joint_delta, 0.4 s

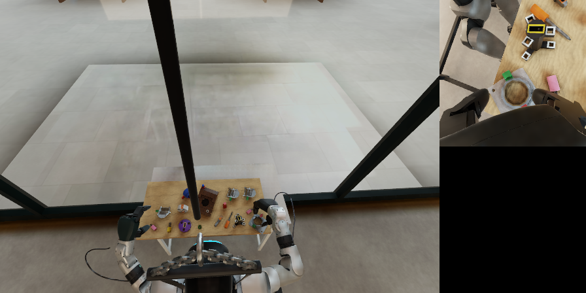R joints -16 -59 7 0 -22 8 48, 277 -232 131, -33 40 -86, 93 32 -20, 59, tips -29 42 126, -31 111 125, -58 39 53. L joints -2 22 45 -4 22 -40 -19, 267 256 226, 64 -56 -53, 55 -15 82, 82, tips 19 29 126, 21 121 127, 46 35 50. Camera -75 -17 1056, 66 -4 -75, -5 -100 1

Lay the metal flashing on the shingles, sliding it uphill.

R505502492517514470490506t500500500i500499500 L500500500500500500500505t500501500i500500500
